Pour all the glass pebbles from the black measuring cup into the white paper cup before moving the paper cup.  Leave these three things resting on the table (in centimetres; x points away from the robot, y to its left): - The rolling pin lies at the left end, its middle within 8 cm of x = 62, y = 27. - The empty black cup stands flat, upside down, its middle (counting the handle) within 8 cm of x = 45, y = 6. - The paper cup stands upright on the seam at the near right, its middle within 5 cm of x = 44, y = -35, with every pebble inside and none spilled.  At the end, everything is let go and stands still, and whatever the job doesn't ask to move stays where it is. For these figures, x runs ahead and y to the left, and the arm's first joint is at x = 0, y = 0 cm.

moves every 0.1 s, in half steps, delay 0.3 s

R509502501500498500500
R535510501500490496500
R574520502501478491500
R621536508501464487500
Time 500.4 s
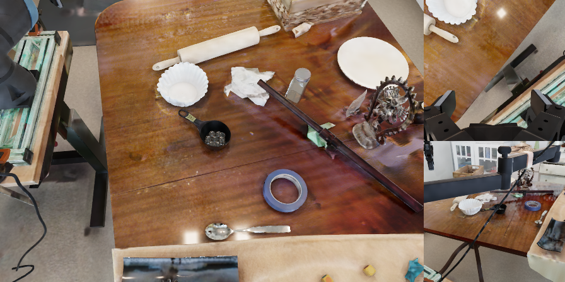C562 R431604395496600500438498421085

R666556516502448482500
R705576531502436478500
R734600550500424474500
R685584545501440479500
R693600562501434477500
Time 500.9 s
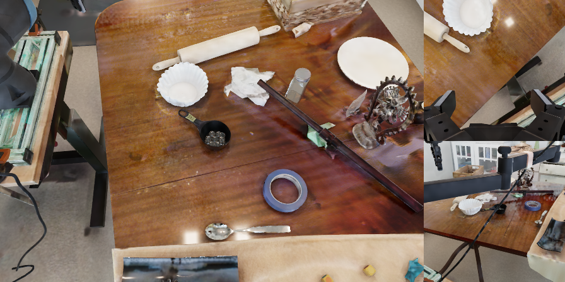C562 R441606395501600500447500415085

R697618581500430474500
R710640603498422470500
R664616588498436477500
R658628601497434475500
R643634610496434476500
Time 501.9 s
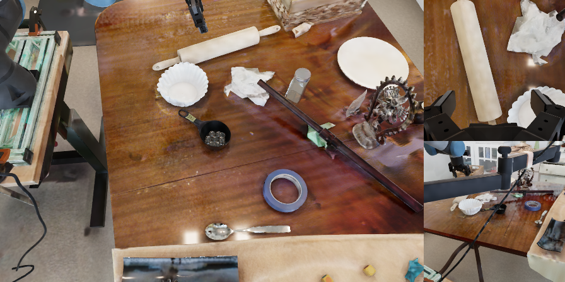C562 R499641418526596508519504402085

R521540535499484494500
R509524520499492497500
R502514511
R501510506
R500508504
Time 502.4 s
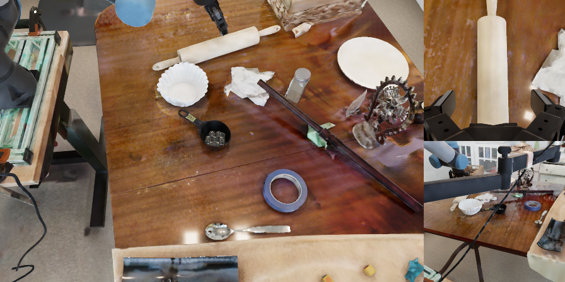C562 R509654430531594513538500408085

R499506502
R499504502
hold
hold
hold
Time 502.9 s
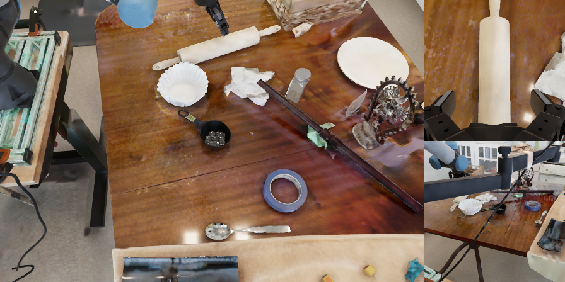C562 R510655431531594513540500408085

hold
R501528498
R507592497
R506654494500502500500
R503670495
R499638494
R496592495
R496552495
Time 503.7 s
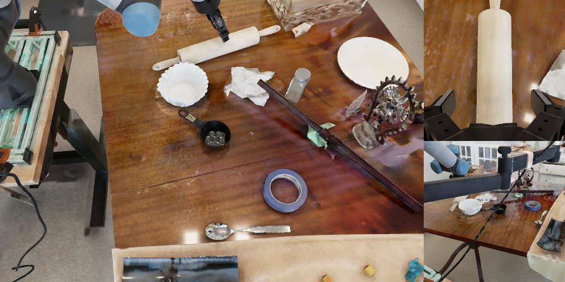C562 R511664431531594513540500408085

R498526496
R498512496
R499506497
hold
hold
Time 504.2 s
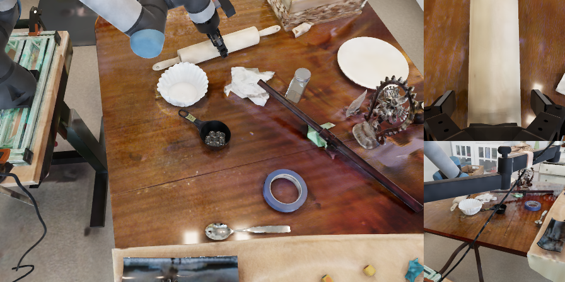C562 R510678431531594513539500408085

R501496498
R500496500
R500496500
R500496500
R502494501
R502494501
R502494501
R502494501
R502496501
hold
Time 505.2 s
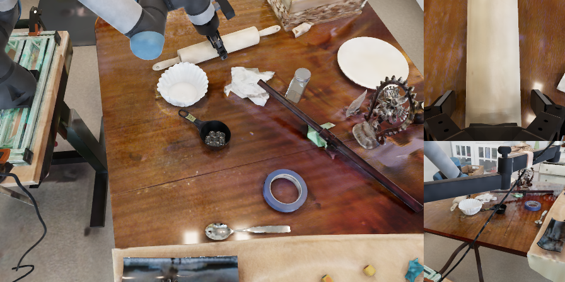C562 R510679430531594513539500408085

hold
hold
hold
R502500501500502500460
R502500501500502500460
R500500500500502500460
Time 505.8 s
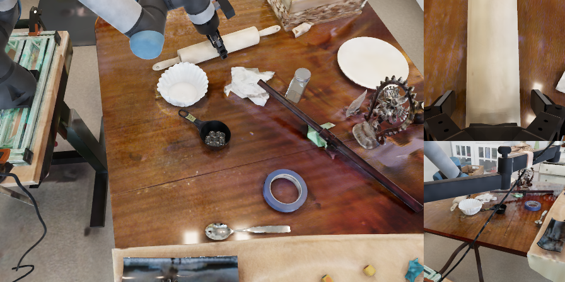C562 R510678430531594513539500408085

hold
R500500500500500500460
R500500500500500500460
R498488499500500500460
R498476499500500500460
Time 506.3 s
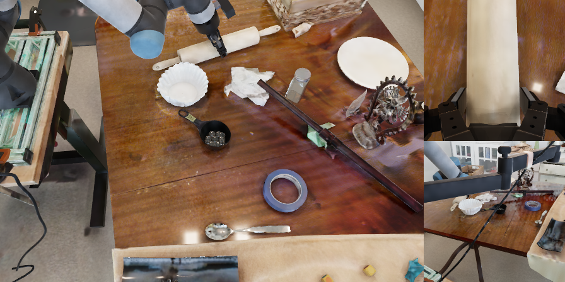C562 R510678430532594513538500408057

R500472500500500500460
R500464500
R500458500
R503458499
R503454499
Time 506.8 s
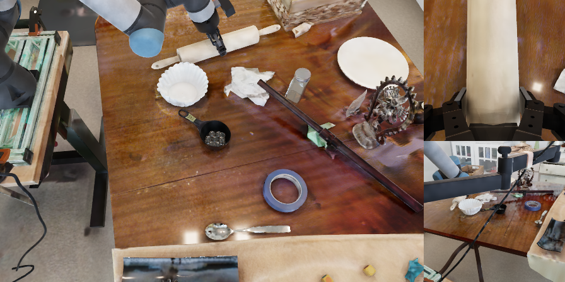C562 R510677430531594513538500408054

R503452499
R503454499
R503464499
R503474499
R503484499
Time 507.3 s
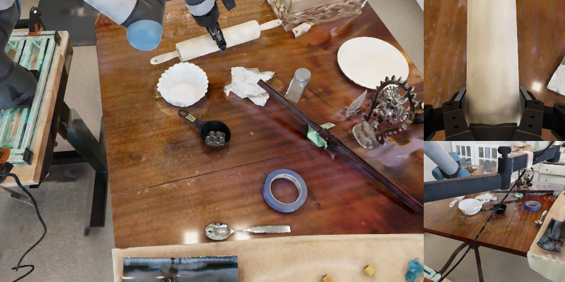C562 R510671430531594513538500407054

R502490501
R500494500
R500496500
hold
hold
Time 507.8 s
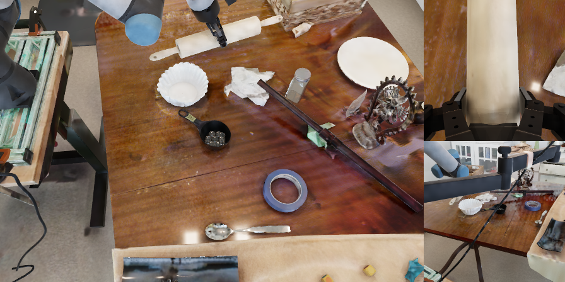C562 R510667430531594513538500407054

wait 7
R495506523
R482516576501504503490
R461526646501508503490
R438538705499512502490
R425540730500514500490
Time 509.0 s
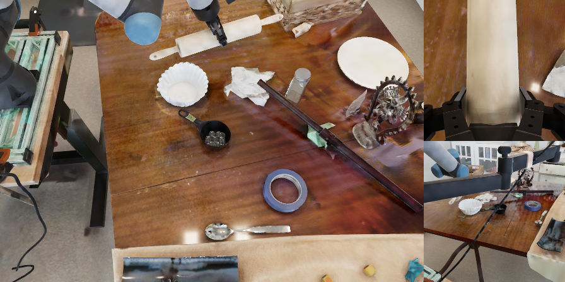C562 R510667431532594513538500408054

R427536703501512498490
R445526645501510498490
R465516589501506498490
R482510548
R490508522
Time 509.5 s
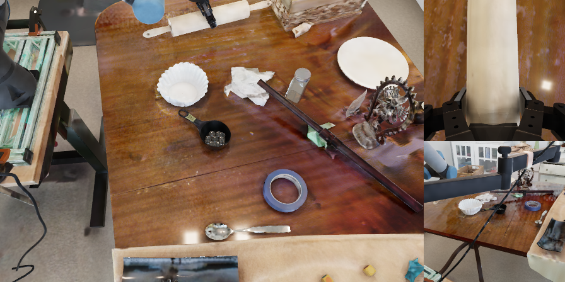C562 R503671455532594511534500406054

R496506510
R498506503
R499504502
hold
hold
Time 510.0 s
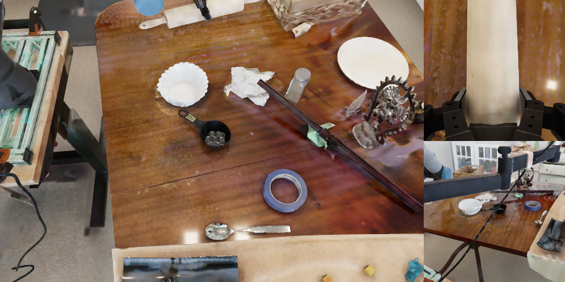C562 R499672466533594511531500405054

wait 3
R501502498
R501506498
R501510498
R501512498
R501512498
R500512500
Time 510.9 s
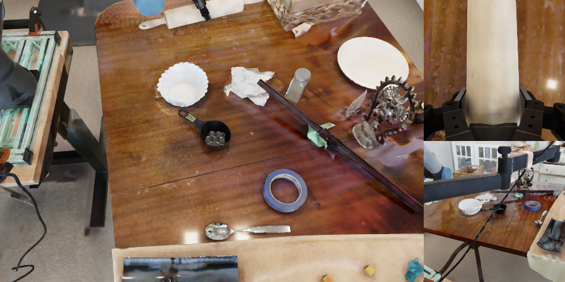C562 R498673467533594511531500405054

R500512500
R498512499
R498510499
R498510499
R498510499
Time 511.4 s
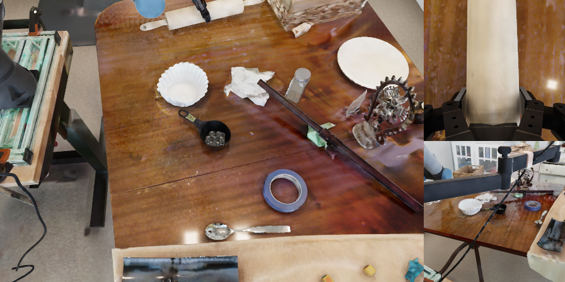C562 R499675467533594511531500405054

R498510499
R498512499
R498512499
R498512499
R497512498
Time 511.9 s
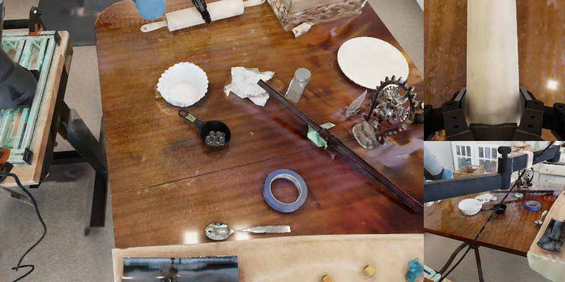C562 R499676467533594511531500405054

R497510498
R497508498
R497506498
R498504499
hold
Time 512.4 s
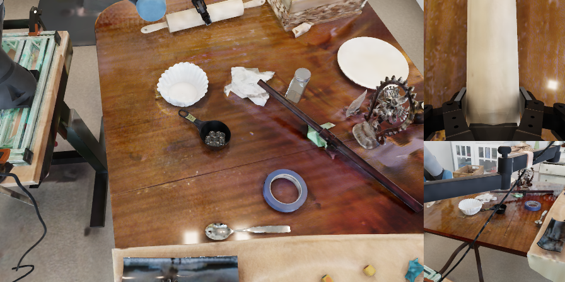C562 R499677467533594511531500405054

hold
hold
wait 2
R500498500500500500516
R500498500500500500516
R500486500500500500516
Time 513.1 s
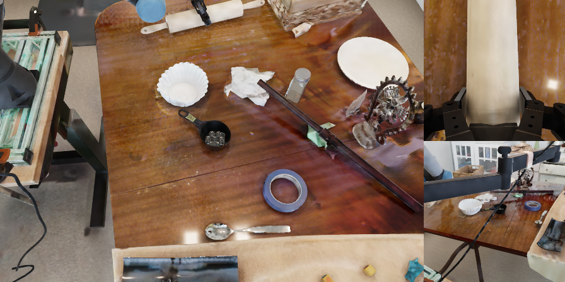C562 R499678467533594511531500405054

R500474500500500500516
R500474500500500500516
R502464501
R502458501
R502462501
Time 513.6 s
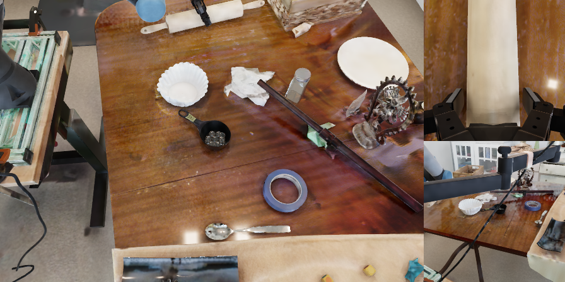C562 R498677466532594511531500405069

R502458501
R502454501
R502460501
R502456501
R502454501
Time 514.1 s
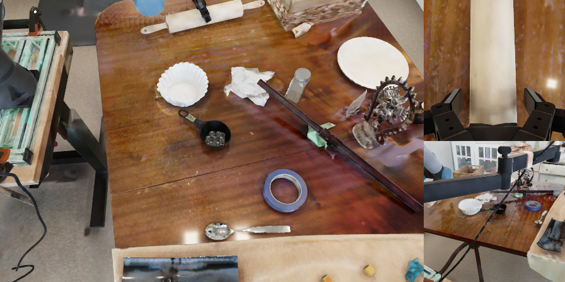C562 R498673466532594511531500405070

R502460501
R502468501
R503478502
R503484502
R503488502
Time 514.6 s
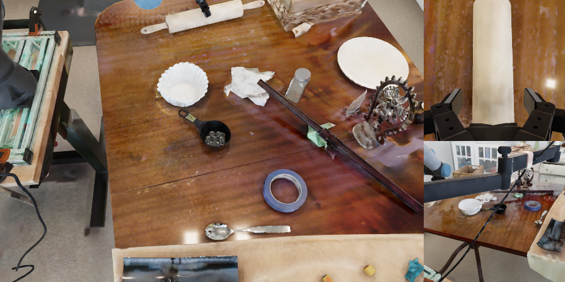C562 R498668466532594511531500405070

R502490501
R502494501
hold
hold
hold
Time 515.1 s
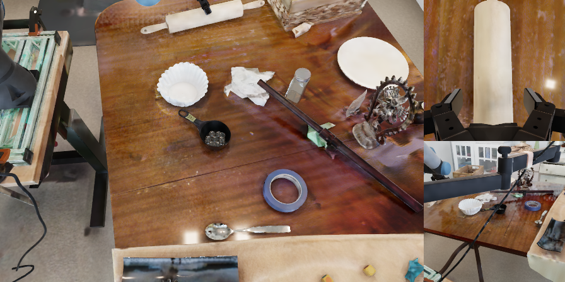C562 R499666467532594511531500405070

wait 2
R504500474500506500500
R518496405500522500500
R530490304499548497500
R530482192499574497500
R522484227499566497500
R511488293499550497500
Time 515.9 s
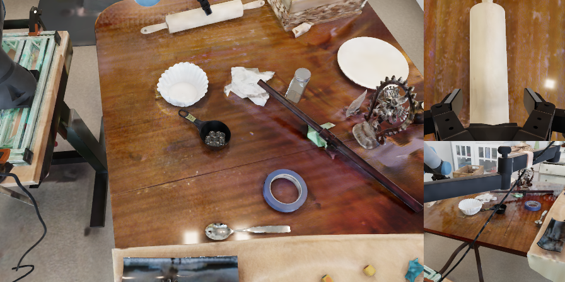C562 R500665463533594510528500404070

R492486246498564496500
R464484181499582494500
R463486223499572494500
R465490288499554497500
R439488264499562494500
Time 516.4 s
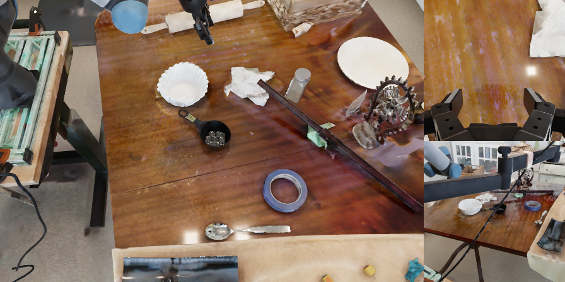C562 R503662425536593498497500400070

R414488241499572494500
R423490282498562496500
R410492284498562496500
R422494332498550496500
R440496381499536497500
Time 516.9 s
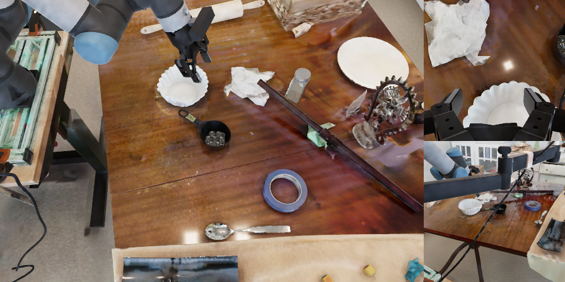C562 R496660386536592485462500408070

R459498426498524499500
R475500461500512500500
R486502481500506500500
R492502490
R494502494
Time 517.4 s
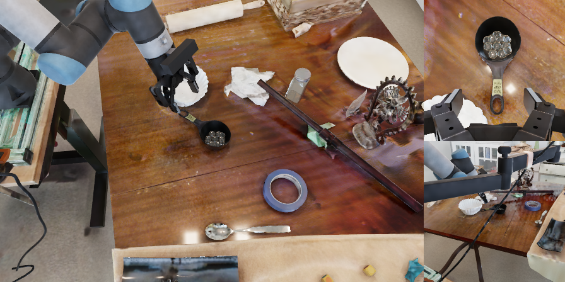C562 R487659363533591476441500419070

R495502497
hold
hold
hold
hold
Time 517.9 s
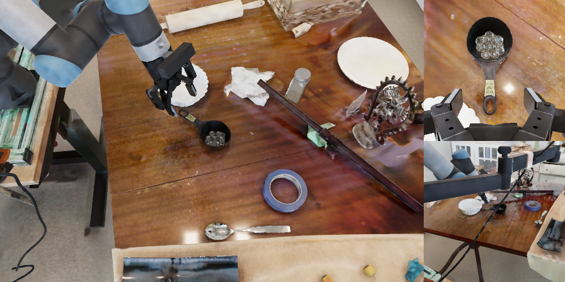C562 R485659361532591475439500420070

hold
R507512500500500500466
R510522499500500500466
R511524498500500500466
R514532497
R517538496500500500476
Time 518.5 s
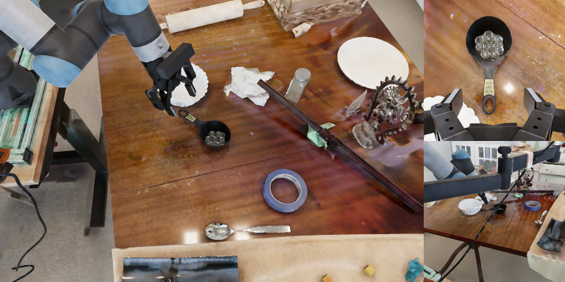C562 R485659361532591475439500420070

R514534497500500500492
R517536496
R517540496
R515534495
R515538495
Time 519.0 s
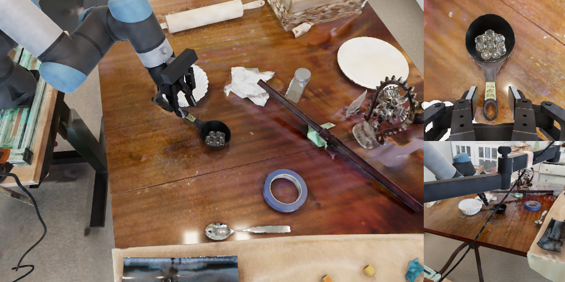C562 R487663361533591475440500420036

R516540494
R513534494
R514536493
R514538490500498500500
R511532490
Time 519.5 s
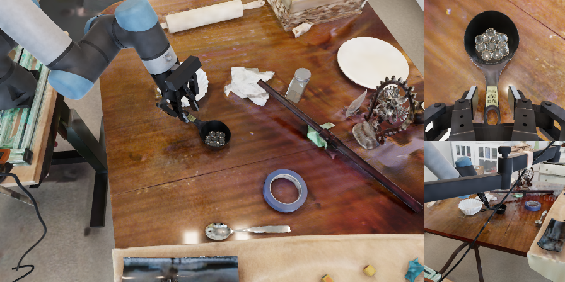C562 R489668360533591475440500420036

R505528489497490498500
R500524486494482494500
R491518485491472487500
R484514485489466484500
R481510488489468484500
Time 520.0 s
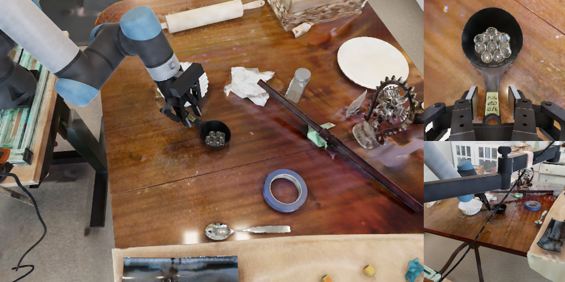C562 R490673359534591476441500419036

R479506489490470482500
R479504489491472480500
R478504490491474480500
R479504492493478481500
R481504493492480483500
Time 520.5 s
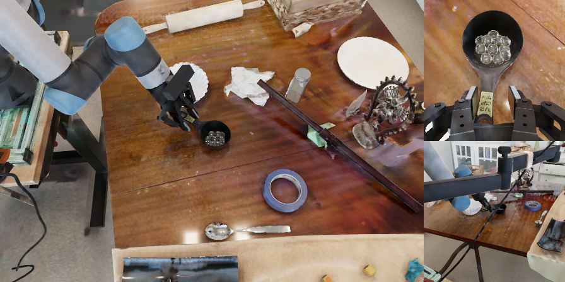C562 R489674357545586477454500411036

R483504494494482484500
R484504492494484484500
R485504493495486485500
R485506493495488485500
R487506494496488488500
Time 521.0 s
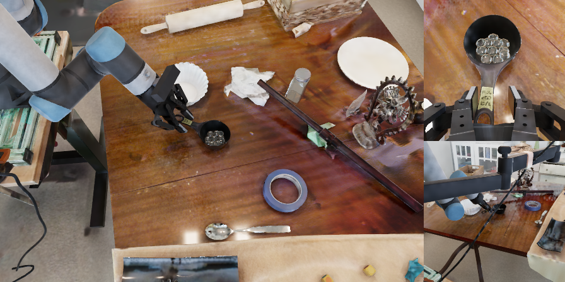C562 R486673355556580479465500406036

R489506495496490491500
R490506496498492492500
R490506496498492492500
R490506496498494492500
R490506496498494492500
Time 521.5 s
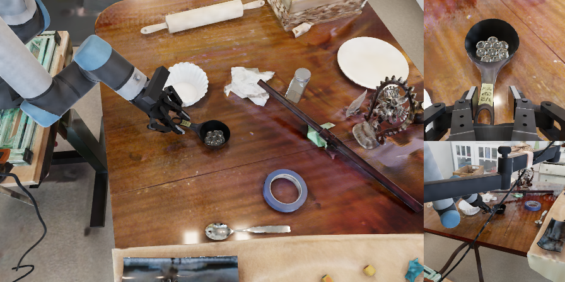C562 R484673354563575481471500404036

R492506497497494493500
R492506497499494494500
R492506497499494494500
R493506496499494494500
R493506496500494493500
